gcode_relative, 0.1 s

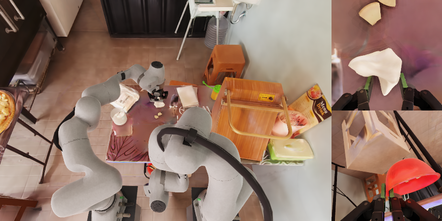R 177 -7 -47, 63 -4 -77, 37 90 25, 5. L 663 42 11, -4 0 -100, 1 100 0, 49. Camera -106 -15 1124, 52 0 -85, 2 -100 1

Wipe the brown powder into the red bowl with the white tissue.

T1 G91 G1 X0.0 Y0.0 Z0.0 A0.0 B0.0 C0.0 S0.0
T2 G91 G1 X-1.3 Y0.1 Z3.5 A0.1 B-1.1 C0.2 S8.3
